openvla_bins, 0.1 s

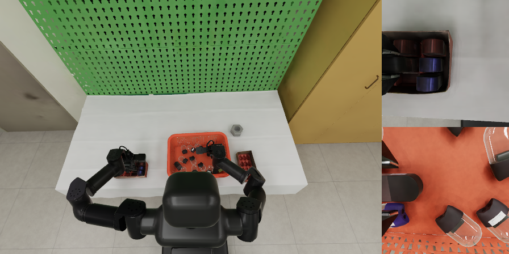R 161 197 1481, 1 27 96, -6 -96 27, 53. L -407 276 1357, 3 53 85, 2 85 -53, 22. Camera 1403, -2 -53 -85

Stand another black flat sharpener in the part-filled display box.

128 128 130 128 128 128 130 128 128 128 128 128 128 0
